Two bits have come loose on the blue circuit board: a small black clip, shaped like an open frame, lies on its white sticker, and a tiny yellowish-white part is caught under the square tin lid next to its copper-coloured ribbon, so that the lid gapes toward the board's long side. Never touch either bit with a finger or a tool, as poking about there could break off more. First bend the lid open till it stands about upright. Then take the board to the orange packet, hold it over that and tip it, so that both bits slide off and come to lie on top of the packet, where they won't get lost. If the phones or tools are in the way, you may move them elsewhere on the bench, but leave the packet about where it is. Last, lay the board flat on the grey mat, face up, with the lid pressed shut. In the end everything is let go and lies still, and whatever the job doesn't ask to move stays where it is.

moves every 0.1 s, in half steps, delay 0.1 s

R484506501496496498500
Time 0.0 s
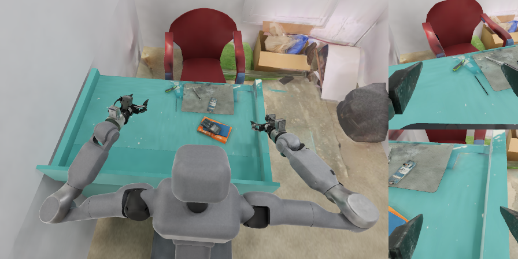C560 R593771424483557580598499522089e642709281 L432735436532528590594502466088e366743293

R468510502492492496500
R431518509486482493500
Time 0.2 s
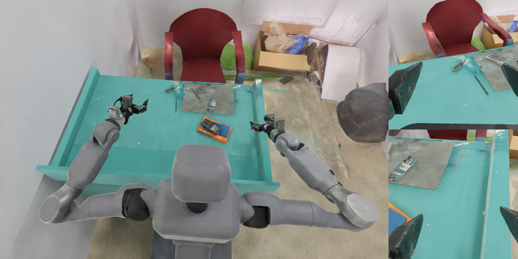C560 R591772423482560578597498524089e643713283 L432735436532528590594502466088e366743293

R405524513481474489500
R385518522482472493494
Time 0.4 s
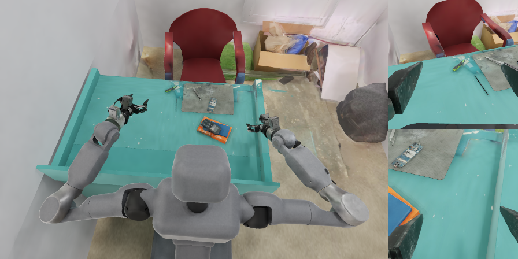C560 R585776423479565573595497530089e643723287 L432735436532528590594502466088e366743293

R419514514483476487494e495416596
R393530513473468479495e483364637
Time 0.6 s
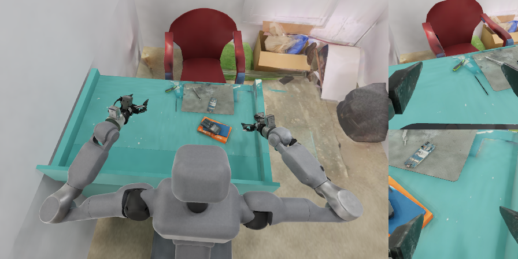C560 R579776425475566571594499534086e643727292 L432735436532528590594502466088e366743293

R369540514465458472500e459316680
R351548515460450464500e427276717
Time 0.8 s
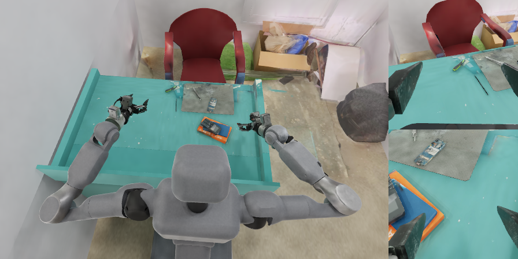C560 R571778425471568567592501539083e643725298 L432735436532528590594502466088e366743293

R351554517454446454495e390240739
R365554519455444446495e346214747
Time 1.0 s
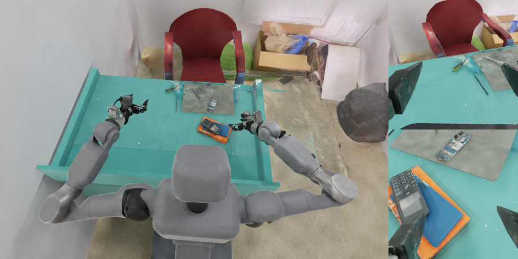C560 R557782425462572558587506549082e641721309 L432735436532528590594502466088e366743293

R401550523459448440494e317216725
R438540531467456440500e296242688
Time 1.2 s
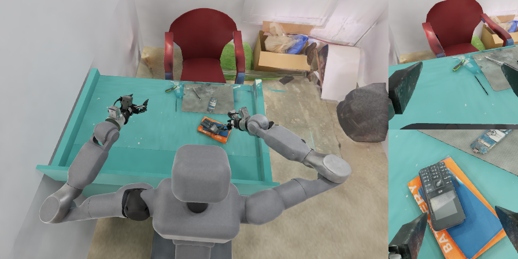C560 R540787424458580543578508562079e633708326 L432735436532528590594502466088e366743293

R472522541478470449500e313304631
R482506541492482468500e362394575
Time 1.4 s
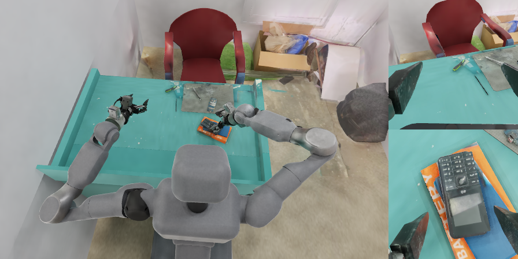C560 R532791425466590528569504572077e618689343 L432735436532528590594502466088e366743293

R483510519495492488500
R488510507494494494500
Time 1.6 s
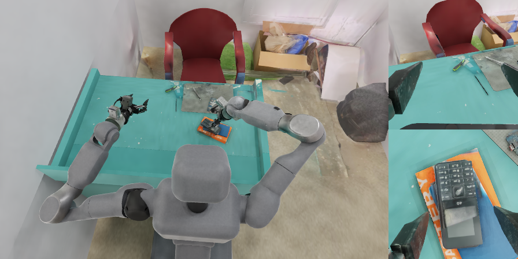C560 R530792428473593524565500576076e605679349 L432735436532528590594502466088e366743293

R496504504e467480510
R498502504e478480503
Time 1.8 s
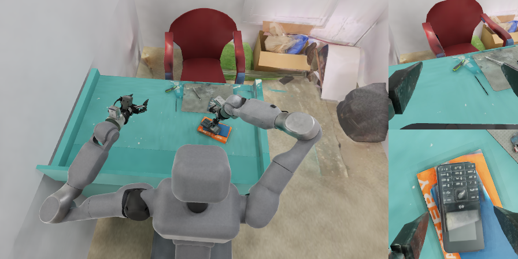C560 R529793428474594522564500577076e602678351 L432735436532528590594502466088e366743293

R504500502
hold
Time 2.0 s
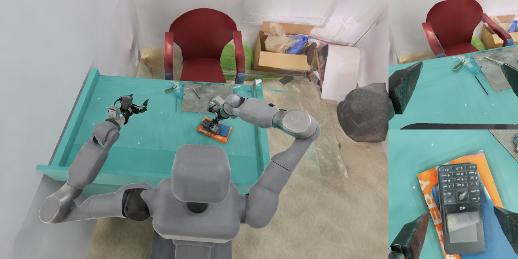C560 R529793429474594521564500577076e600676352 L432735436532528590594502466088e366743293

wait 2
R500512502502500500494
R500522500502500500494
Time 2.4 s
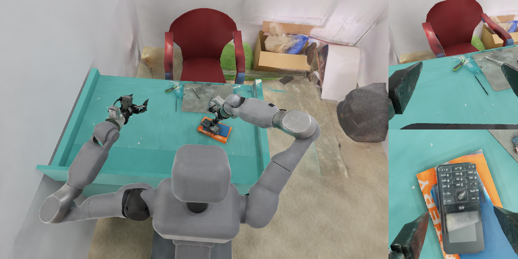C560 R529793429474594522564500577076e600676352 L432735436532528590594502466088e366743293

R498528494498500500495e474486509
R498524494e464476508
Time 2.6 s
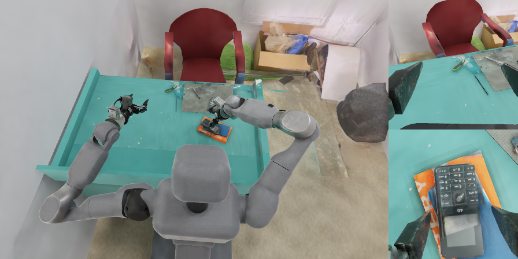C560 R529795429474594522564500577071e599676352 L432735436532528590594502466088e366743293

R504516500
R506514502
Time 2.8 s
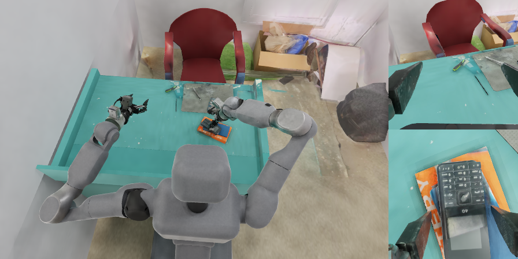C560 R528797429474594522564500577070e596675353 L432735436532528590594502466088e366743293

R502516500e468480504
R502518498e458474506
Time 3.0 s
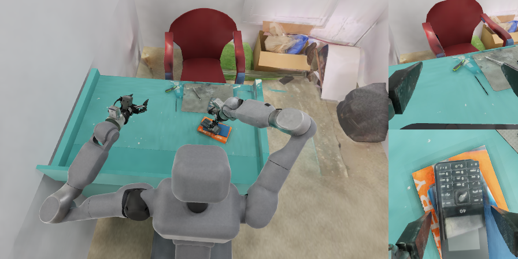C560 R528798429473594522564500577070e594674354 L432735436532528590594502466088e366743293

R508514500
R506508500500500498470
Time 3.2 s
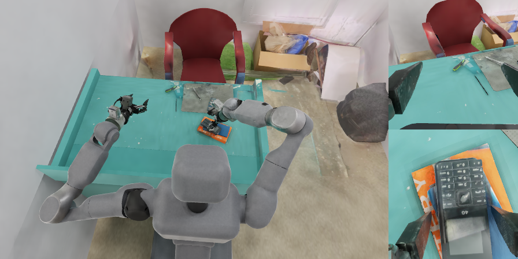C560 R528800429474594522564500577070e590672354 L432735436532528590594502466088e366743293

R500502500500500500470e492494500
R500502498500500500477e492494500
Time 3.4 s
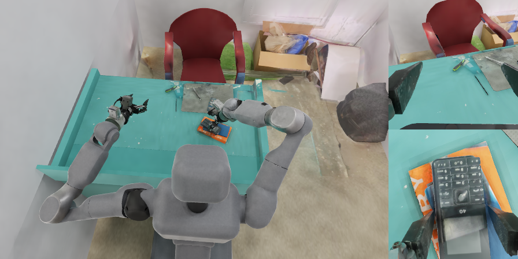C560 R529800429474594522564500577059e589671354 L432735436532528590594502466088e366743293

R502502498500500500488
R500502498500500500488
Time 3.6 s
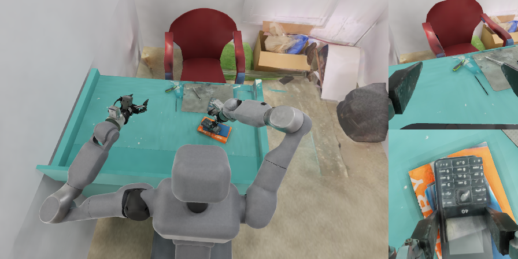C560 R529800429474594522564500577054e589671354 L432735436532528590594502466088e366743293

R500502498500500500487
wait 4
R500494498
R500486498
R486478495
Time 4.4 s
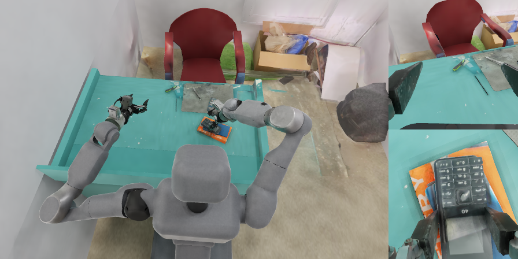C560 R529800429474594522564500577054e589670354 L432735436532528590594502466088e366743293

R470470493e466468490
R435480479e450468498
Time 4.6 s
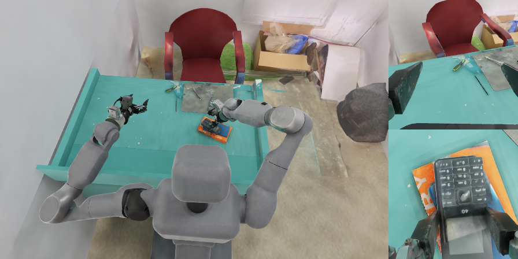C560 R528798428474594522565500576054e587669354 L432735436532528590594502466088e366743293

R413492468
R400502459
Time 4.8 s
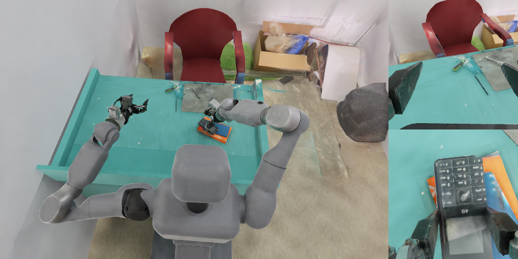C560 R521797426474594522565500576054e583666353 L432735436532528590594502466088e366743293

R396502457
R402508461
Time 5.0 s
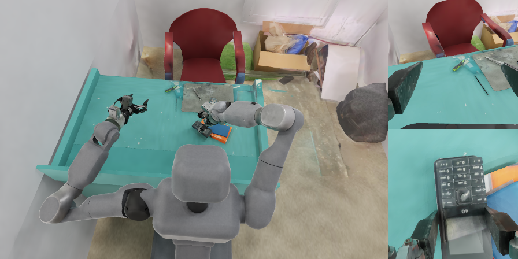C560 R512797422475594522565500576054e578665355 L432735436532528590594502466088e366743293

R410514464e473520525
R443532477e492538532
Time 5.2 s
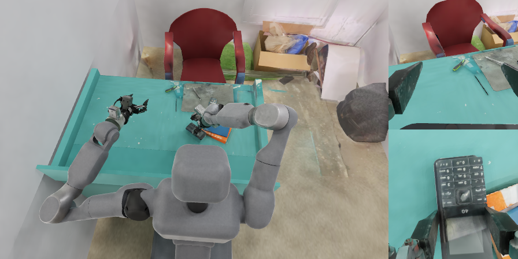C560 R503798418475594523565499576054e574666356 L432735436532528590594502466088e366743293

R465548484
R488544495
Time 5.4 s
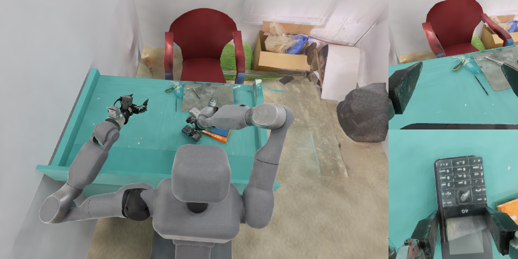C560 R498802416474594522564499577054e573669359 L432735436532528590594502466088e366743293

R494530500e509532518
R498514506e517526513
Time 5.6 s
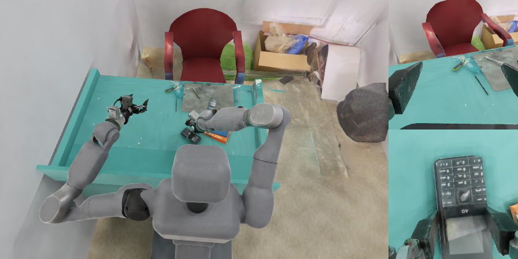C560 R497806415474594522564500577054e573672361 L432735436532528590594502466088e366743293

R494506502
R496504500
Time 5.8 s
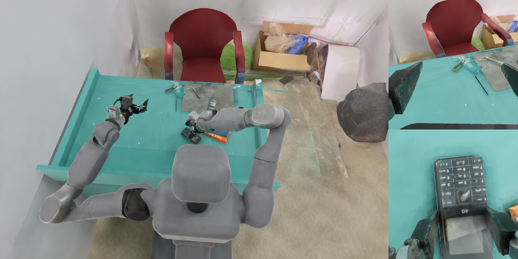C560 R497807415474594522564499577054e574674362 L432735436532528590594502466088e366743293

hold
hold
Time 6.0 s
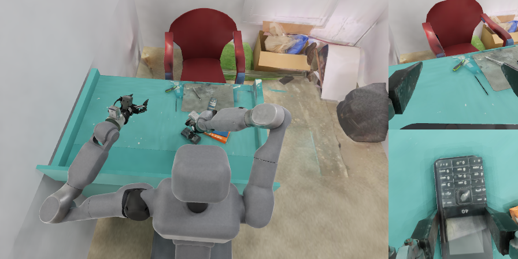C560 R497807416474594522564499577054e574675362 L432735436532528590594502466088e366743293

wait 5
R498502500500500500514
R498502500500500500509
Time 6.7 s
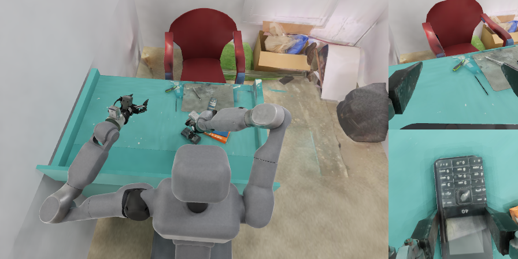C560 R497807416474594522564499577054e574675362 L432735436532528590594502466088e366743293

R498500500500500500513
R498496502500500500507
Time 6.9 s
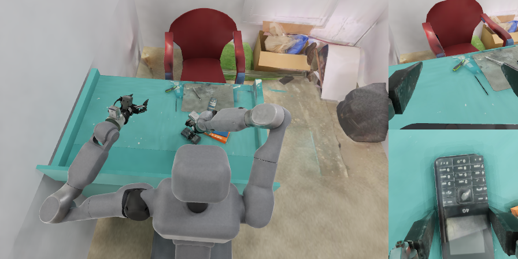C560 R497808415474594522564500577062e574675363 L432735436532528590594502466088e366743293

R500474502500500500511
R500452502500500500508e519482483
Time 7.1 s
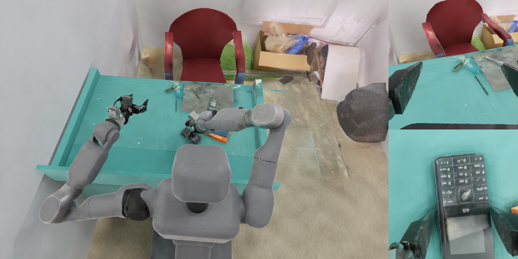C560 R497807415475594522564500577068e575675362 L432735436532528590594502466088e366743293

R512440509502496502512e529476475
R525444513500494502508
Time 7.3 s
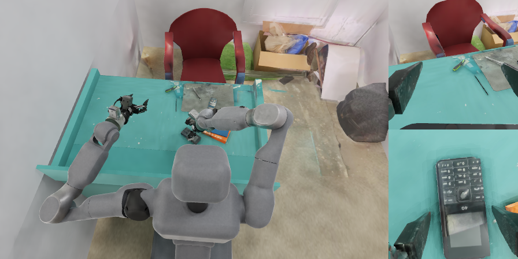C560 R498802415474594521563500577074e576673361 L432735436532528590594502466088e366743293

R565468523500486498508
R592486535500480498500
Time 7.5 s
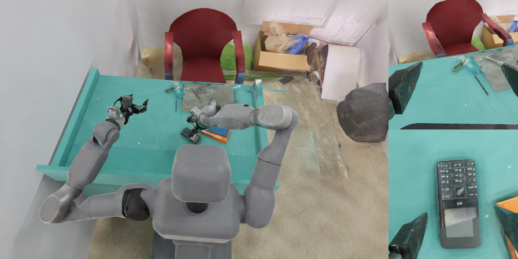C560 R501798416473594520560500580080e580671358 L432735436532528590594502466088e366743293

R612500538498482498500
R612500540498482498500e529490479
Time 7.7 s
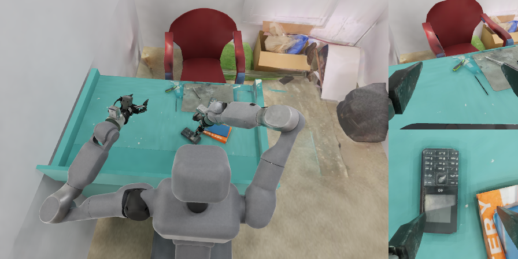C560 R510797419472595517552500585083e585671356 L432735436532528590594502466088e366743293

R604500537500482498500e513486483
R604500537502482496500
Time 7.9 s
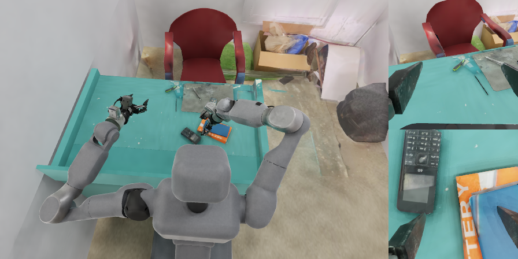C560 R520798422471595514545501589083e588671355 L432735436532528590594502466088e366743293

R583500528500486498505
R567500525500490498505
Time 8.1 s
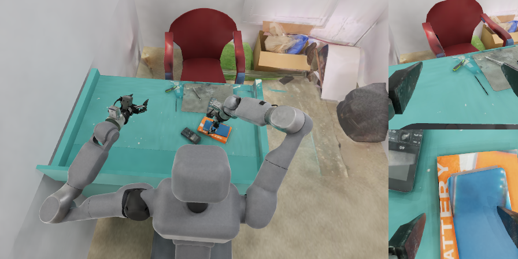C560 R529798425471595512539500592083e589670354 L432735436532528590594502466088e366743293

R543500518500494500500
R529500511500498500500
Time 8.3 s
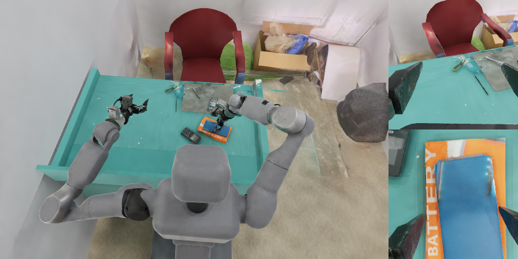C560 R535798427471595511536500593087e591671353 L432735436532528590594502466088e366743293

R514500505e494496500
R506498502e490494502
